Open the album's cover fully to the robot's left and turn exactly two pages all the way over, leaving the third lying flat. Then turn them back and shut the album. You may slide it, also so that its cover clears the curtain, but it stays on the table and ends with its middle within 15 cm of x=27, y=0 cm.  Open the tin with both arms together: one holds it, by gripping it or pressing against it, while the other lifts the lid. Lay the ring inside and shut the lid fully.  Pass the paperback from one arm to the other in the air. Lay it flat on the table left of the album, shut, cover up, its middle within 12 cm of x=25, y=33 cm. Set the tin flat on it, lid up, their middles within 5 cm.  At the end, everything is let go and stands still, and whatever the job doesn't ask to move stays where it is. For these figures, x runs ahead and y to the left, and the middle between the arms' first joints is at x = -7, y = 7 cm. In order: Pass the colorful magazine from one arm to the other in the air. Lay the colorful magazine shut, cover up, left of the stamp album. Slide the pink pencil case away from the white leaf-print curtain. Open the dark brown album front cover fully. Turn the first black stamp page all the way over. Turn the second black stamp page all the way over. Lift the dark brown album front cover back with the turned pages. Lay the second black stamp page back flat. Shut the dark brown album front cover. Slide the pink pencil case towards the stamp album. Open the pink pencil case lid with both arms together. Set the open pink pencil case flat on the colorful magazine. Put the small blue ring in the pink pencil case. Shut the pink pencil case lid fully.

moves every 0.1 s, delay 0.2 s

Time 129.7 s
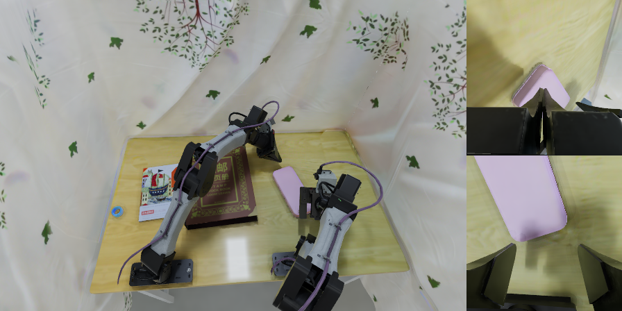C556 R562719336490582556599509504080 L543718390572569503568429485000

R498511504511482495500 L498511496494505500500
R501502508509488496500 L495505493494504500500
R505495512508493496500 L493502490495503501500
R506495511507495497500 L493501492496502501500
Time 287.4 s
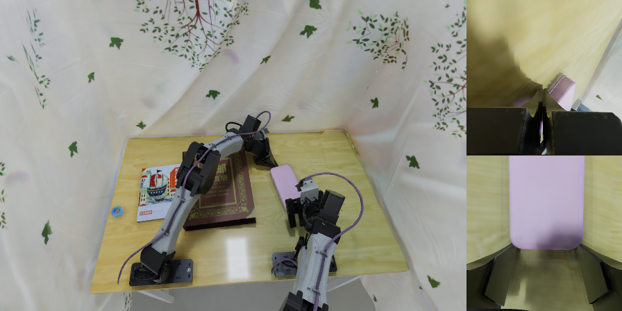C556 R553725340481568571597501525079 L541730391575566498566425499000

L502500489496501501500
L502500490496502500500
L502500490495502500500
L502500490496502499500
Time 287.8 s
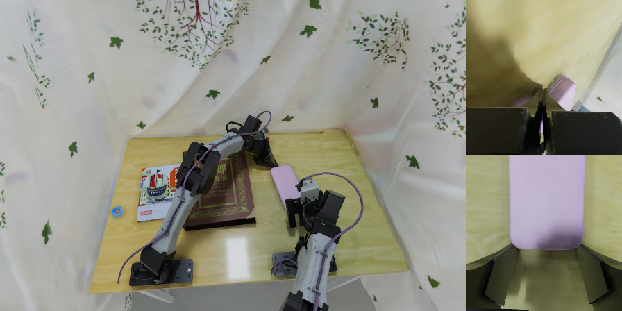C556 R553725340481568571597500525079 L541730391574567500567426499000

L502500490496502499500
L502500490496502499500
L501500491496502499500
L501500491496502499500
L501500491496502499500
L501500491496502499500
L501500491496502499500
L501500491496502499500
L501500491496502499500
L501500491496502499500
R498498501500498500500 L501500491496502499500
R497498501500498501500 L501500491496502499500
R496496502500497503500 L501500491497502499500
R496493503500497505500 L502500492497502499500
R496490504501497508500 L502500493498502499500
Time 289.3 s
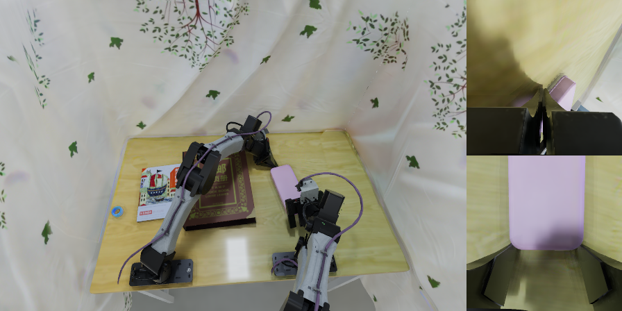C556 R553726340482569570597501525080 L541730390574567499567426500000

R495486505502496510500 L502500495
R495484506503497511500 L502500496
R495483506502497511500 L502500497
R495483506502497511500 L502500497
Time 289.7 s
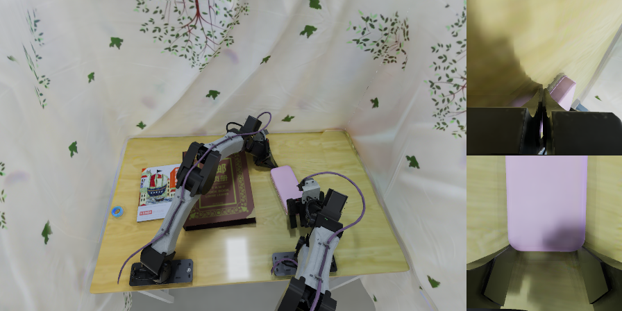C556 R553727339478571567597507525080 L541730389574567498567426501000

R495482507502498512500 L502500497
R496482507502498512500 L502500498
R496482507502499513500 L502500498
R497482507503499511500 L502500499
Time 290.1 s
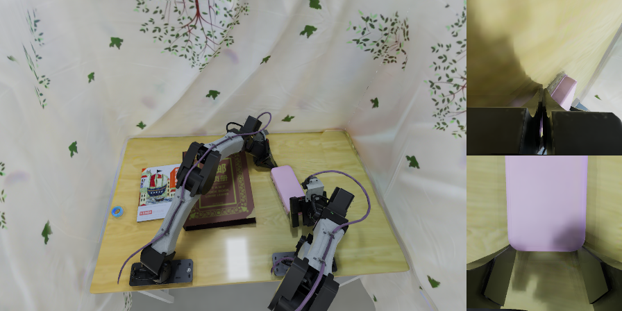C556 R553726339472571565596515525080 L541730389574567497567426502000

R497483507503500510500 L502500499
R497484507504500508500 L502500500
R497484508504500506500 L502500500
R496484508505500505500
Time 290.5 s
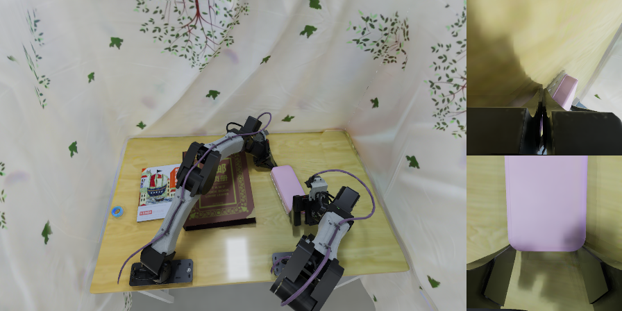C556 R554725339467570563595522524080 L541730388574567496567426502000

R497484508505500505500
R497485507505500505500
R496485507504500505500
R497485508505499504500
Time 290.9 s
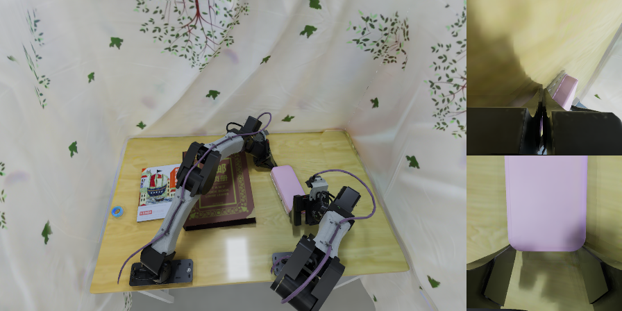C556 R554725339467570563594523523080 L541730388574567496567426502000

R497487509505499504500
R497489509506498503500
R497491508506498502500
R498491508506498502500
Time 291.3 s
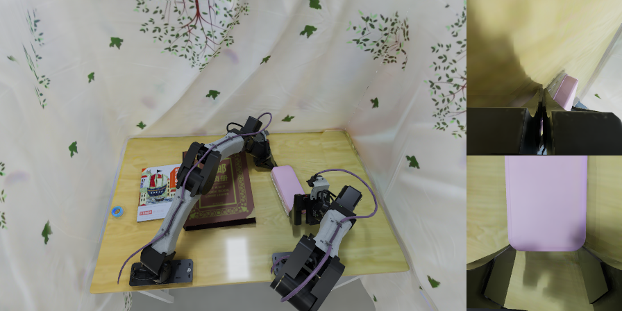C556 R553724338466571562594527521080 L541730388574567496567426502000

R498491508506498502500
R498492508506498501500
R498492508506497501500
R498493508506497501500
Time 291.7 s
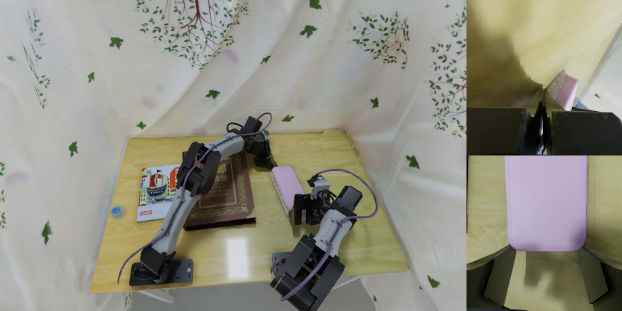C556 R553723338465570562594528521080 L541730388574567496567426502000

R499493508506498501500
R498493508506497500500
R499493508506498500500
R499493508506498500500
R499493508506498500500
R499493508506498500500
R499493508506498500500
R499493508506498500500
R498492508506497501500
R497492508506496502500
R496491507506496504500
R496489507506496507500
R496488508505496509500
R496488507505495511500
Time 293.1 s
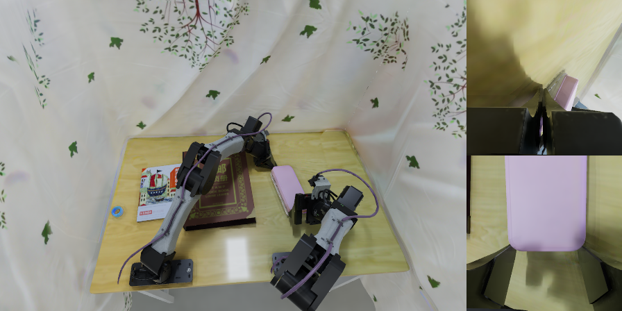C556 R553723338464570562593530520080 L541730388574567496567426502000

R497488507505495512500
R497488507505496513500
R496487507504496513500
R497487507504497513500
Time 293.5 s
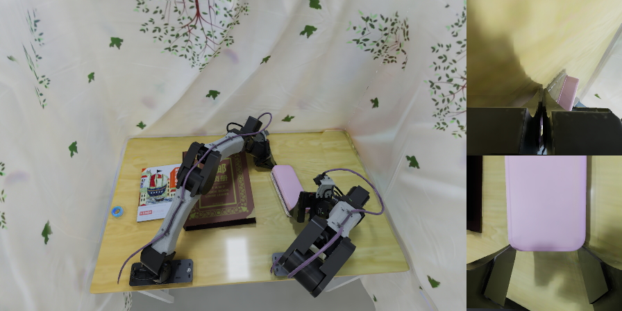C556 R553722338456567560589542518080 L541730388574567496567426502000

R497488507504497513500
R497489507505498513500
R498490507505498511500
R498491507505499510500
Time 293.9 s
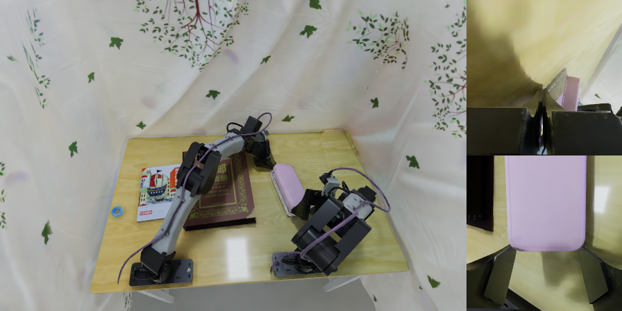C556 R554720339448563558583553517080 L541730388574567496567426502000

R497491507506499507500
R496492507506499505500
R495492506506500504500
R495492506506500504500
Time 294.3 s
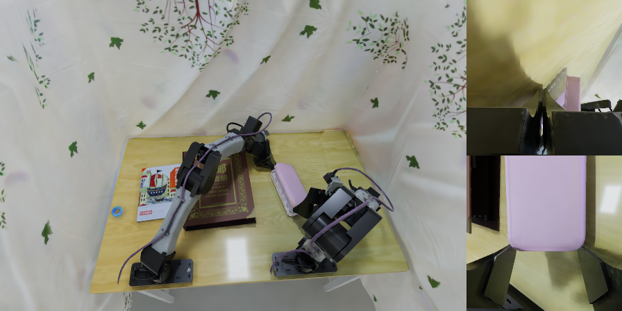C556 R555719339444560557580558517080 L541730388574567496567426502000

R496492506506500504500
R495492506506500504500
R495492506506500504500
R495492506506500504500
R495492506506500504500
R495492506506500504500
R495492506506500504500
R495492506506500504500
R495492506506500504500
R494492506506499505500
R493491505506499506500
R493489505506499509500
R493488505505499512500
R493487505504499515500
R493487505503500517500
R493486505502500519500
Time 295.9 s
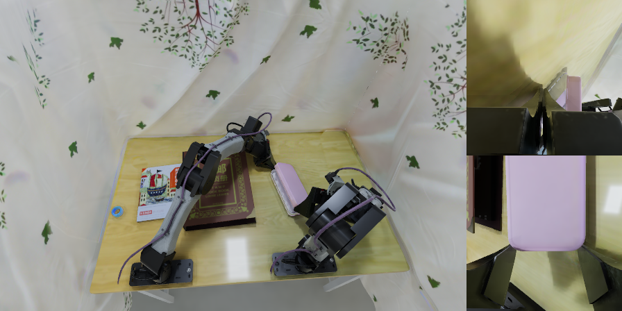C556 R556719340442558557577561516080 L541730388574567496567426502000

R493486505502501519500
R493485505502502520500
R493485505502502520500
R493486505501503520500
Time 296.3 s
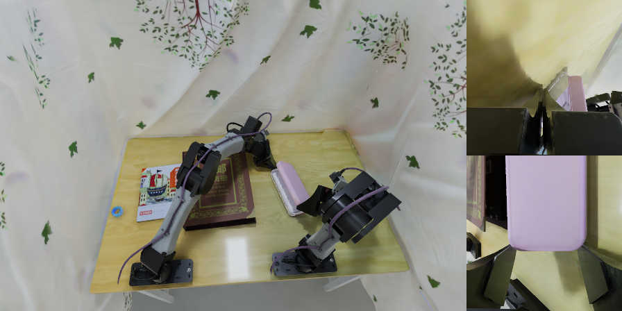C556 R557718340435552555569571515080 L541730388574567496567426502000

R493486505500503520500
R493487505500504518500
R494488505500504517500
R493489505501504514500
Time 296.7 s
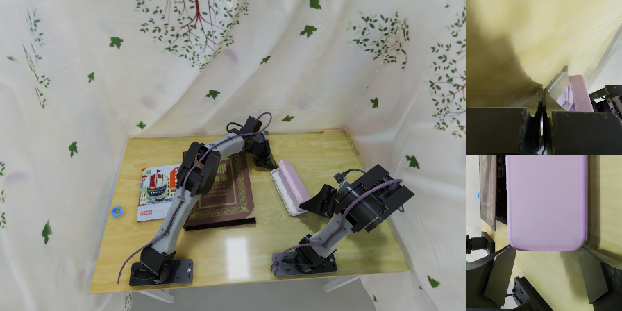C556 R558717341429545554560579513080 L541730388574567496567426501000

R492489504502504512500
R491489504502504510500
R490488504502504509500
R490488504501504510500
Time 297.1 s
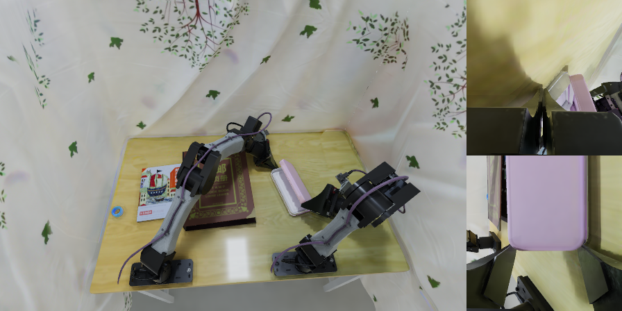C556 R559717341427542554556582513080 L541730388574567496567426501000

R490489504501504510500
R490489504501504509500
R490488504501504510500
R490489503501504510500
R490489504501504509500
R490488504501504509500
R490489504501504510500
R490489504501504510500
R490489504501504510500 L502500503502500500500
R490488504501504509500 L502500506503499500500
R490489504501504509500 L502499507506496501500
R490489503501504510500 L502499508508493502500
R490489503501504510500 L502498508511490504500
R490489503501503509500 L503498508512488505500
R490490502500503509500 L504497508513487505500
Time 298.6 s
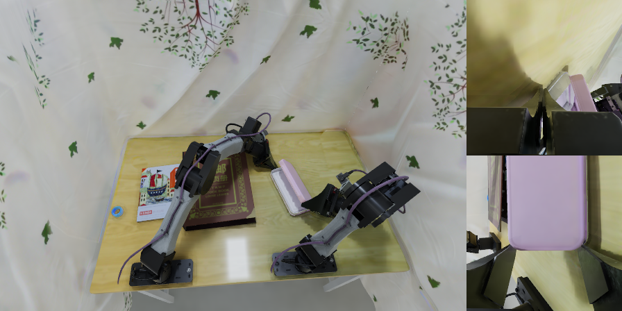C556 R559717341427541555556582513080 L540730388574568500568426502000

R489490501500503509500 L505497507513487505500
R489490501500503509500 L504497508513487505500
R489490501500503509500 L504497507512487504500
R489490501500503509500 L503497508512487504500
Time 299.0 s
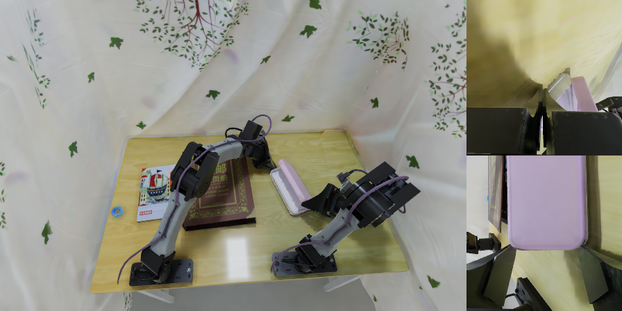C556 R559717342427541555556582514080 L539730389568571515572431502000

R489490501500503509500 L503496508513487504500
R489490501500503509500 L504495508513487504500
R489490501499503509500 L503495507513487504500
R489490501499503509500 L503495507513487504500
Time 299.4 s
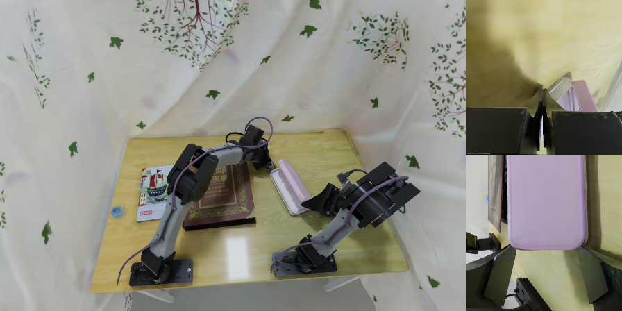C556 R559717342427540556556582514080 L538730389562573530576435504000

R489490501499503509500 L503495507513487504500
R489490501499503509500 L503495506513487504500
R489490501499503509500 L503495505513488504500
R489490501499503509500 L504495503512489503500
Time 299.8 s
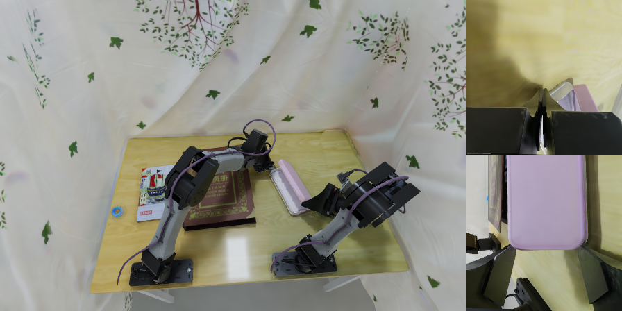C556 R559717342427540556556582514080 L537729390553573544579439506000

R488490500499503510500 L505495502511489502500
R488490500499503510500 L507496499509492501500
R487490499499503510500 L508497497507494500500
R487490499499503510500 L509498497504497499500
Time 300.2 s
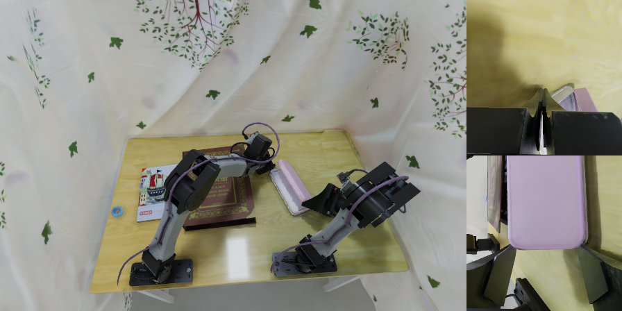C556 R560717342428541556557581514080 L535728391543570557582443508000

R487490499499503510500 L510498497502498498500
R487490499499503510500 L510499496501500497500
R487490499498502510500 L510499496501500497500
R487490499498502510500 L510499496501500497500
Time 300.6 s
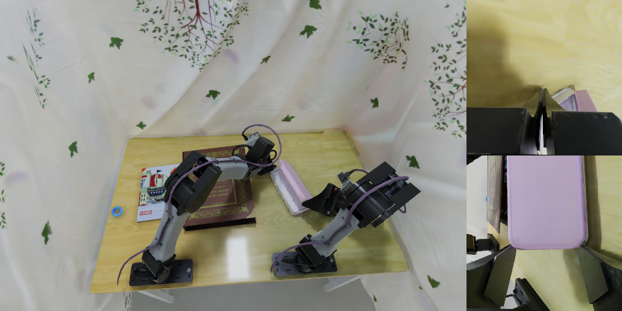C556 R560717342428541556557581514080 L535728391539569561583445509000

R487490499498502510500 L510499496501500497500
R486490499498502510500 L510499496501500497500
R486490498498502511500 L510499496501501497500
R486490498498502511500 L510499496501501497500
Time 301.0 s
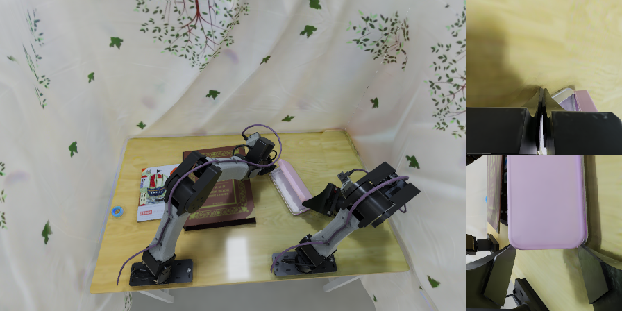C556 R560717342428541556557581515080 L535728391539569562583445509000

R486490498498502511500 L510499496501501497500
R486490498498502511500 L510499496501501497500
R486490498498502511500 L510499496501501497500
R486490498498502511500 L510499496501501497500
R486490498498502511500 L510499496501501497500
R486490498498502511500 L510499496501501497500
R487491498498502511500 L510499496501501497500
R488491498498502511500 L510499496501501497500
R490492498498502511500 L510499496501501497500
R492493498497502511500 L510499496501501497500
R492493496497502511500 L510499496501501497500
R491493494496501511500 L510499497501501497500
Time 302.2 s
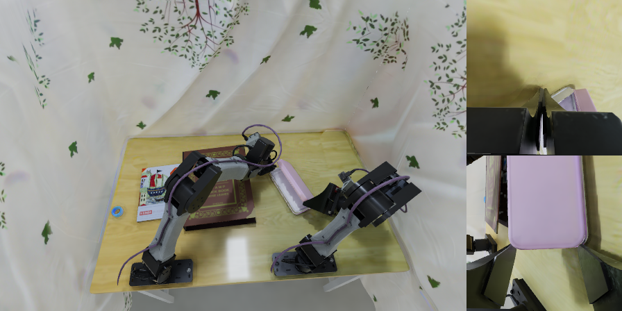C556 R561717343428540557558580516080 L535728391539569562583445509000

R487492489495500512500 L508499499501500497500
R485491486495499512500 L506499500501500497500
R483490483494499513504 L505499501501500497500
R483489481493498513500 L504499502
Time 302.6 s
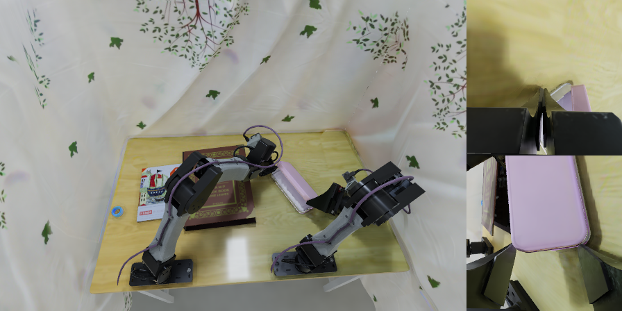C556 R565718344430540560559579516080 L536728389539569561583445509000

R481489479493498514505 L503499504
R479489478492497514500 L501498507502499498500
R477488477491496515500 L500497509503498498500
R476488477491495515500 L499497511503497499500
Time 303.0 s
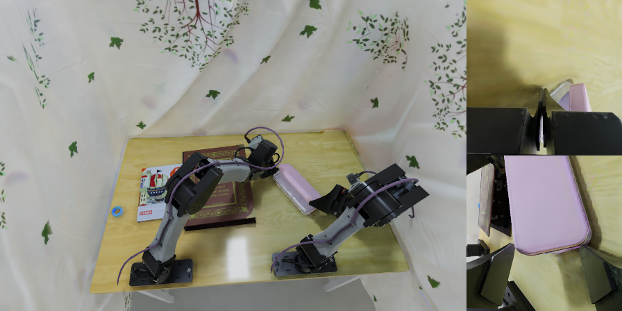C556 R568719344433539563561578517085 L538728387541569559582444508000

R474488478490495515500 L497497512503497499500
R473488479490495515500 L497497512504497499500
R473488479489495515500 L497497512504497499500
R473488479489495515500 L497497512504497499500
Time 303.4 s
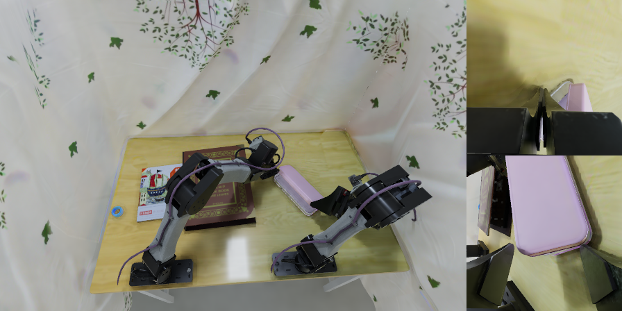C556 R569719343433538564561578517086 L538729386542570558582444508000

R473488479489495515500 L497497512504497499500
R473488480489495515500 L497497512503497499500
R475488481490496514500 L497497511503497499500
R480489485492496511500 L498497510503497499500
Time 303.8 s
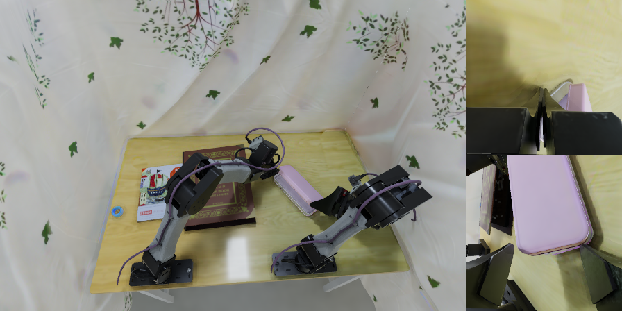C556 R567718342432537563559579517086 L538729386542570558582444508000

R487490490494497508500 L498497508502498499500
R493492494496498505500 L498498507
R496495497497499503500 L497498506
R498498498 L498498505
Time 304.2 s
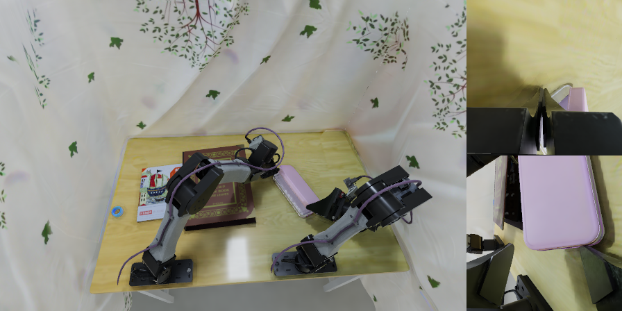C556 R562716339427535559551585514086 L539728387542568559582443507000

L499497504
L500497503
L500497502
L500497502
